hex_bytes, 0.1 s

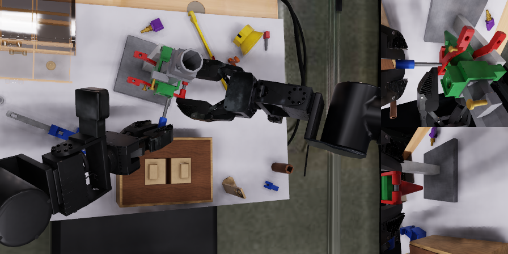R 215 726 115, -69 70 19, -25 1 -97, 50. L 160 714 26, 71 62 34, 70 -69 -18, 15. Camera 876, 30 95 4, 95 -30 0

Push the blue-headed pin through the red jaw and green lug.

8017FC801800800800E7C8327FD81A7FB7F97FCFFF
